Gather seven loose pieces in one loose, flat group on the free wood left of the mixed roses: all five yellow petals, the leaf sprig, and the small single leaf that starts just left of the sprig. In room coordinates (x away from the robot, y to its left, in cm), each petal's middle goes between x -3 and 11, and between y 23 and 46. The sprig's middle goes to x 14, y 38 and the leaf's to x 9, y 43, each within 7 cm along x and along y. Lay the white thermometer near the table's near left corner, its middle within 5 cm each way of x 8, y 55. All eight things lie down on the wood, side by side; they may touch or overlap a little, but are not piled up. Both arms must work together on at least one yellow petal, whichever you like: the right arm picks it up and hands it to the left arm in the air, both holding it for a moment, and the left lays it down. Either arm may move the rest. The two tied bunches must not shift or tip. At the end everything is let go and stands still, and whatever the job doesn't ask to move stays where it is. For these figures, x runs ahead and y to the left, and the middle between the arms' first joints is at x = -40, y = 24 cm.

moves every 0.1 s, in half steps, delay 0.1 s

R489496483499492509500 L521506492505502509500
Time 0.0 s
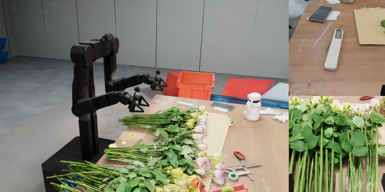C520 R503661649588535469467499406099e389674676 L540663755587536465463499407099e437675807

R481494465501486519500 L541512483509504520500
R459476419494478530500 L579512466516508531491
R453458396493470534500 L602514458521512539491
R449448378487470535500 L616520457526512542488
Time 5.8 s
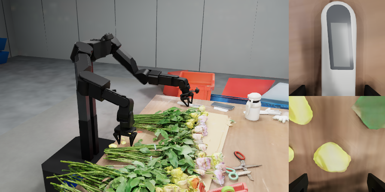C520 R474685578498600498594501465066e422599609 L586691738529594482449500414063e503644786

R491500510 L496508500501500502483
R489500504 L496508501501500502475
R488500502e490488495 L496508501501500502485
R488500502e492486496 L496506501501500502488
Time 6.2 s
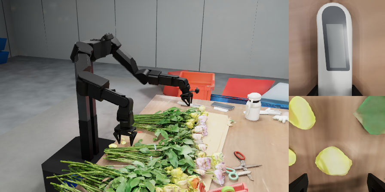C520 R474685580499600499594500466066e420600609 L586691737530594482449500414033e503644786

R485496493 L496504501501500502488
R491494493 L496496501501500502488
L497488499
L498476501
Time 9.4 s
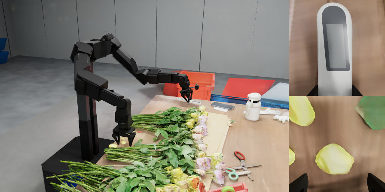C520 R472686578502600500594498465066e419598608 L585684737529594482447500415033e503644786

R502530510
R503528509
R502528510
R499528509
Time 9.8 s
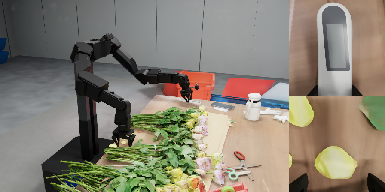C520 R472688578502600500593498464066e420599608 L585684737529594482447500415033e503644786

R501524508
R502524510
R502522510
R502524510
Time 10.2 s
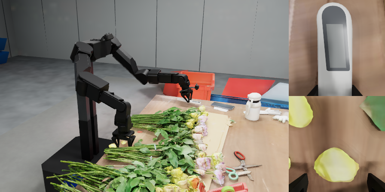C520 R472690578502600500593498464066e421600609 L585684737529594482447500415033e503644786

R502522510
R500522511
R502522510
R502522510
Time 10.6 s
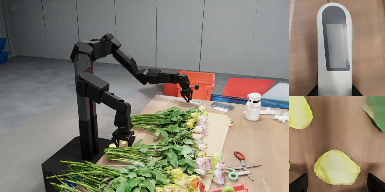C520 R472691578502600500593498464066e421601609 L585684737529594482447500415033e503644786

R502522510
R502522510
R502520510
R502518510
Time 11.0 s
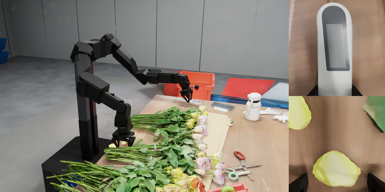C520 R472692578502600500593498464066e421601609 L585684737529594482447500415033e503644786

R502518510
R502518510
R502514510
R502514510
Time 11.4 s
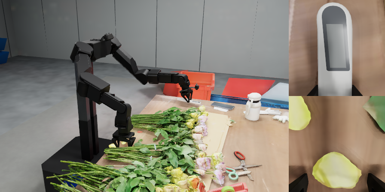C520 R472692578501600500593499464066e422601609 L585684737529594482447500415033e503644786

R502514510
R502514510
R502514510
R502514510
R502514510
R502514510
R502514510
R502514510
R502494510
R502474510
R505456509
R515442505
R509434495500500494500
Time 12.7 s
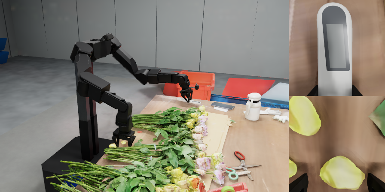C520 R471690580497600501594503466066e422600609 L585684737529594482447500415033e503644786

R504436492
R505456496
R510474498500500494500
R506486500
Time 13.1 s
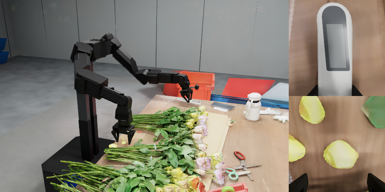C520 R471682579498600500594502466066e419596608 L585684737529594482447500415033e503644786

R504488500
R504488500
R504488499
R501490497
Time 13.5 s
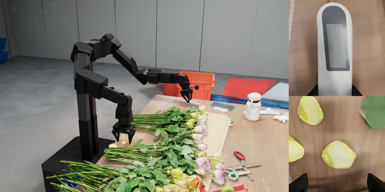C520 R472681580498600500594501466066e419596608 L585684737529594482447500415033e503644786

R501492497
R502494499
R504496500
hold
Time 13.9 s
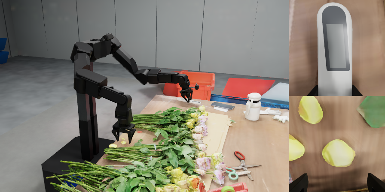C520 R472680580499600500594501466066e418596607 L585684737529594482447500415033e503644786

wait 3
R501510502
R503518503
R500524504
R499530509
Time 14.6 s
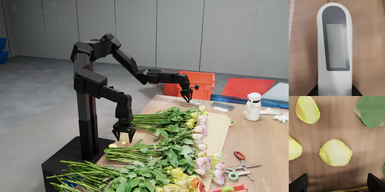C520 R473680579501600499594499466066e418596607 L585684737529594482447500415033e503644786

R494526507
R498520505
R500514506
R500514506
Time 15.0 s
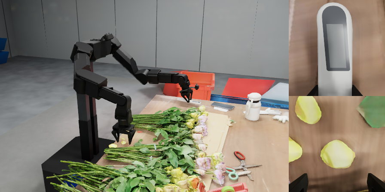C520 R472682579500600499594499465066e418597608 L585684737529594482447500415033e503644786

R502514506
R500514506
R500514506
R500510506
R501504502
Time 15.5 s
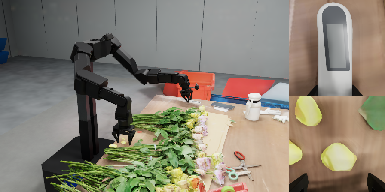C520 R472683580500600500594500465066e418597608 L585684737529594482447500415033e503644786

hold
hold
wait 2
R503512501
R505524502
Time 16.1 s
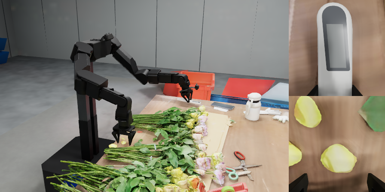C520 R472684580500600500594500465066e419598608 L585684737529594482447500415033e503644786

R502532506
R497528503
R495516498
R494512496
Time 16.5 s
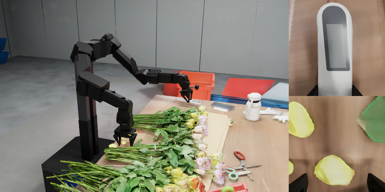C520 R474688581500600500594500465066e421600609 L585684737529594482447500415033e503644786

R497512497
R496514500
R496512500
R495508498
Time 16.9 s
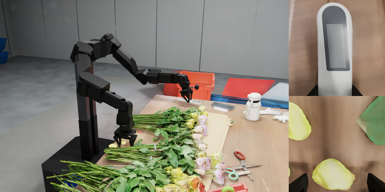C520 R474690581501600500594499465066e422601609 L585684737529594482447500415033e503644786

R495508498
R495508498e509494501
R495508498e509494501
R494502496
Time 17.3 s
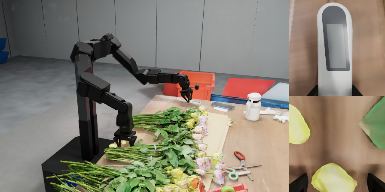C520 R473692581501600501594499465066e422601609 L585684737529594482447500415033e503644786

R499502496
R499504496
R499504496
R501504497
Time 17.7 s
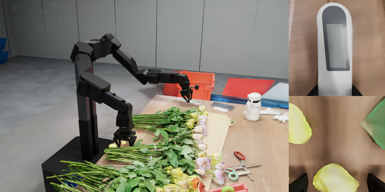C520 R473692581501600501594500465066e423601609 L585684737529594482447500415033e503644786

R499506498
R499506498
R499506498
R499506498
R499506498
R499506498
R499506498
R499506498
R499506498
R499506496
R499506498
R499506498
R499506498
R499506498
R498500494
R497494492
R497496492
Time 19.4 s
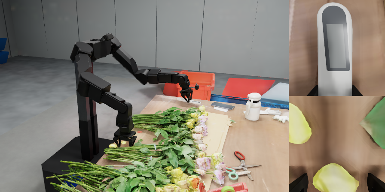C520 R473692581501600502593500464066e423601609 L585684737529594482447500415033e503644786

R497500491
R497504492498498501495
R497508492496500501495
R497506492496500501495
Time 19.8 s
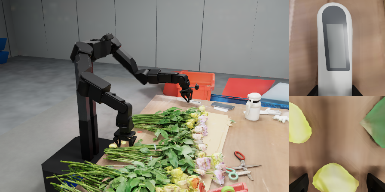C520 R473692581501600502593500465064e423601609 L585684737529594482447500415033e503644786

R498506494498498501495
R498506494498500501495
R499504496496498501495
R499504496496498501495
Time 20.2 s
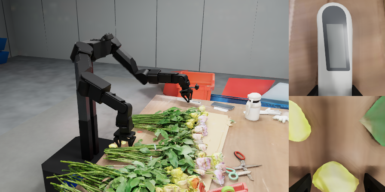C520 R473692580501600502593500464058e423601609 L585684737529594482447500415033e503644786

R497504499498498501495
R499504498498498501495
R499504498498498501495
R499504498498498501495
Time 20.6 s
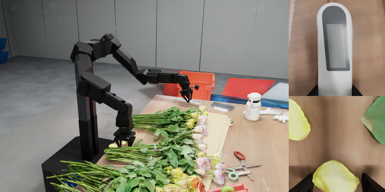C520 R473692580501600501593500464053e423601610 L585684737529594482447500415033e503644786

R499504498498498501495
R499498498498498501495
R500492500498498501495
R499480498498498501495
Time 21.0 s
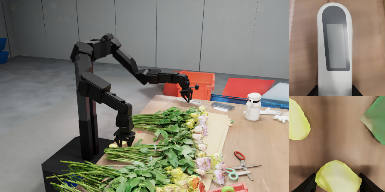C520 R473692580501600501593500464047e423601609 L585684737529594482447500415033e503644786

R500470500500498500495
R504442499
R504418494499498496508
R498436488
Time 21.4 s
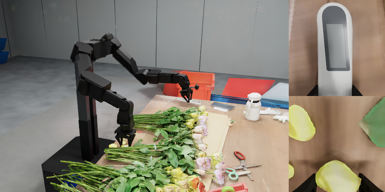C520 R474687581498600501594502466046e423599609 L585684737529594482447500415033e503644786

R494468489
R496490500e495488498
R498492501
R493490492
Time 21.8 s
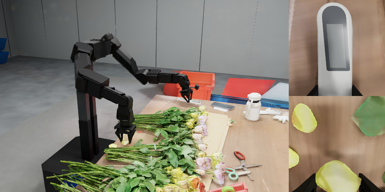C520 R474682581501600502594500465046e421596608 L585684737529594482447500415033e503644786

R493492492
R493494492
R499496496
hold
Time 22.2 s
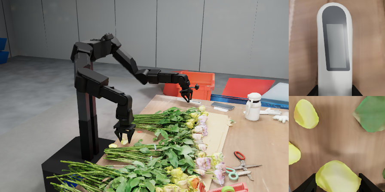C520 R473681580501600501594500465046e420594608 L585684737529594482447500415033e503644786

hold
hold
hold
hold
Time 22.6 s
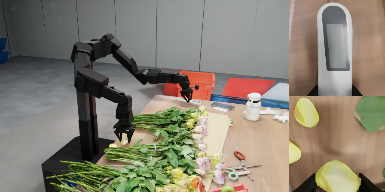C520 R473681580500600501594500465046e420594608 L585684737529594482447500415033e502645786

R508494521504502499500 L484502521500496500490
R515490539508502497500 L467502542500492500490
R528482571514500493500 L435510579500488500490
R534480592518502491500 L413528615501484502490
R536480602520502491500 L410522631502482499490
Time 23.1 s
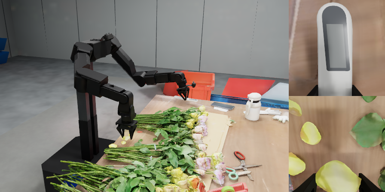C520 R476679586502600504593500464046e419594607 L579681741530594483451500413033e497650789

R537480599519502489500e489510498 L413506624501482497490
R535480596517502489500e496498500 L421504608498484494490e415540593
R525480591513498495500 L420516606499486496490e414528596
R528480592517500494500 L443538583506492500490
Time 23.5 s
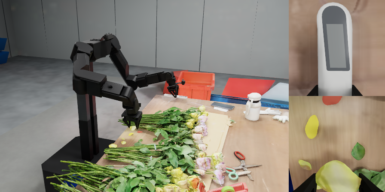C520 R485673609510598519592498461046e416597607 L561684765532594485463498407033e479662806

R529480596517500494500 L465548545
R528484598514500493500 L484540514
R530486604516498492500 L486536507e492496524
R526490612519496493500 L484534508e495494527
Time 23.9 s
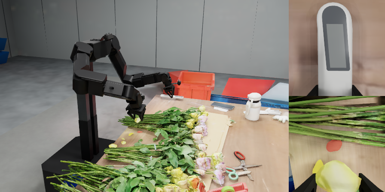C520 R491669625516595528590498457046e416597607 L557688773534593487466500406033e472664813

R525496614519498493500 L485530516508502505490
R524504623519496493500 L487522517504500505524
R521510633519492495500 L488522515503500503524
R521508633521494494500 L488520515503500503518
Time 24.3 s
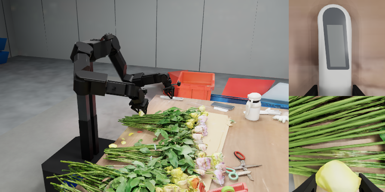C520 R497666645524589538589496454046e418599608 L556689772534593487465499406045e472663816

R522504630521496492500 L487522516504500505500e500490530
R520504629521496492500 L487496511497502510500e513480536
R521502631523496492500e532562524 L495468510494506513500
R525496631524496491500e534566530 L499424498481508518500
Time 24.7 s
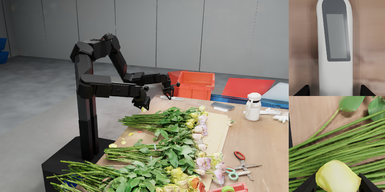C520 R501668665528584547588497453046e423606611 L554691774528595486464496407055e474660821

R524498630524498491500 L505388483472510521500
R527500626523498492500 L498378467478514517496e600370597
R527500624522496490500 L474398452483518517500e579390563
R530502623520498491500 L435438400470520528490
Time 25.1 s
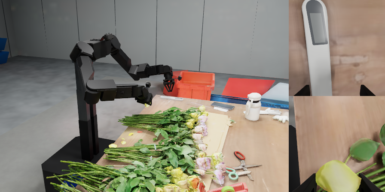C520 R506668687533575557587498451046e429616616 L550674770507594466462471412052e486645834

R530502623521500492500 L421460378466522530493
R532502622522498490500 L419462372464520530489e526504461
R532502620522498490500e539574566 L419458368462520531493e526512448
R530506600519502493500e532568563 L432460386469518524492
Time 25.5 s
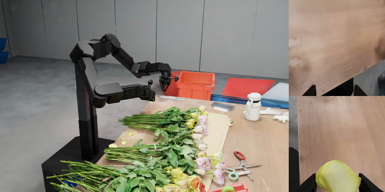C520 R512668705538566565587498451046e437625623 L537668753484584449462447424041e491640834

R531508584518504496500 L442464400472514523500
R528510554510504498500 L453470419477512519495e519504465
R526510542508504499500 L464474437481510513500e522490479
R515510524506502500500 L487484471495506504500
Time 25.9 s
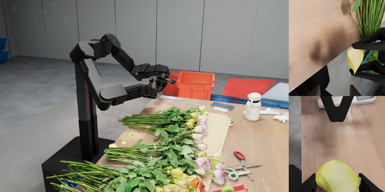C520 R516668722540558571587499451046e443634633 L524662735464568436467426441032e493644826

R507512514 L497486486
R508508504 L502488489
R507508506 L500490489
R507506506 L500490489
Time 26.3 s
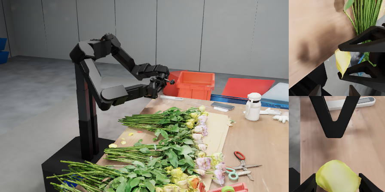C520 R518668724541557571587499450046e444635634 L522661732461566435467425443030e494643825

R507508506 L500488489
R505504507 L502492493
R503502503 L500494496
hold
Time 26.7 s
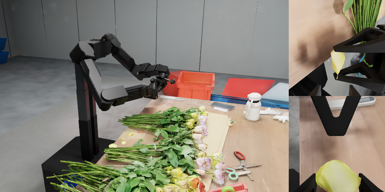C520 R518669724541556572587500450046e444636635 L523661732462566435467425443030e495642825

hold
hold
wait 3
L494510489
L489516481
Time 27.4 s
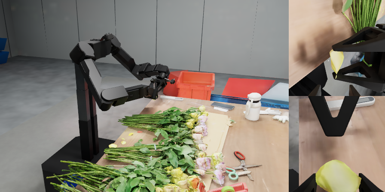C520 R518669724542556572586500450046e444636635 L523660732462566435467425443030e495642824

L485520476
L483518478e514482503
L486520484e519474510
L496520500506502498500
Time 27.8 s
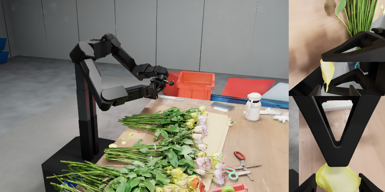C520 R518669724541556572586500450046e444636635 L519662726460564434468423445030e496642823

L509516507503496497500
L503514501e510480509
L497518499e514478510
L500518506506500500500
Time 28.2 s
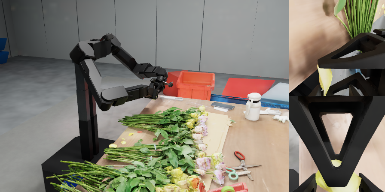C520 R518669724541556572587500450046e444636635 L518664724461564434467423445030e498640823

L507512506
L507510506
L507508506502498499495e509482507
L506506504502498499495e512480508
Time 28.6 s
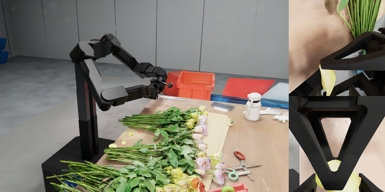C520 R518669724541556572587500450046e444636635 L518665723461564434467423445029e500638824

L509508512506500498490
L507504506502498499490
L505504502500498500490
L503502501500498500492
